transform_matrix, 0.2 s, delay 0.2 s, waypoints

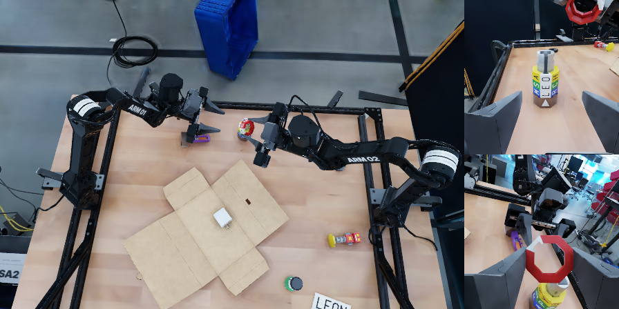R 207 -27 162, 41 87 -26, 88 -31 37, 44. L 271 67 77, -16 -97 -20, -99 16 1, 61. Camera -224 7 992, 38 1 -92, 5 -100 1
right matrix: -0.240 0.878 0.414 0.207 0.376 -0.309 0.874 -0.027 0.895 0.365 -0.256 0.162; gripper: 0.044
left matrix: -0.024 -0.987 -0.158 0.271 -0.202 0.159 -0.966 0.067 0.979 0.009 -0.203 0.077; gripper: 0.061

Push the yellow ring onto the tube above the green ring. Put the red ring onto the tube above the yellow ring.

right matrix: 0.057 0.871 0.487 0.223 0.461 -0.456 0.761 -0.027 0.886 0.181 -0.427 0.151; gripper: 0.000
left matrix: -0.034 -0.987 -0.156 0.271 -0.211 0.159 -0.965 0.068 0.977 0.000 -0.213 0.076; gripper: 0.062
